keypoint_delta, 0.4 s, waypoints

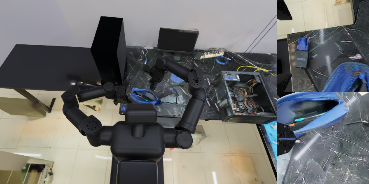R 136 1050 634, -4 100 3, 74 2 67, 5. L -112 1142 513, 0 100 0, 98 0 -17, 108. Camera 1212, 1 87 50, 100 -1 0

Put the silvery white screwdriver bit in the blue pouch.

R452495459509500498490499500 L499500501499500501499500500
